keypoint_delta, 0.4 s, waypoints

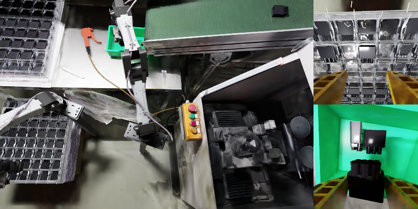R -95 854 660, -4 98 21, 99 1 15, 52. L -692 1175 11, 2 100 3, -100 2 3, 62. Camera 956, 9 94 33, 100 -10 0

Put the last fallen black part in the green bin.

R507543507545503495465502480 L500500500495500500504500500
